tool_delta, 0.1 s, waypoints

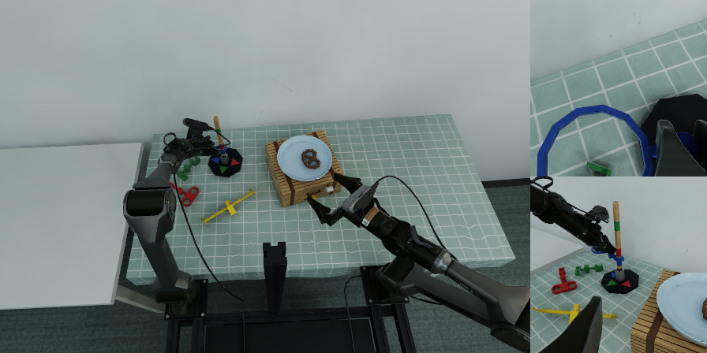R 140 717 370, -69 13 71, 72 8 69, 100. L -219 874 633, 25 72 65, 94 0 -35, 17. Camera 981, -2 87 50, 100 2 0

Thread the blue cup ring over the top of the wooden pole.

R500500499499500499500 L493500506501498498483
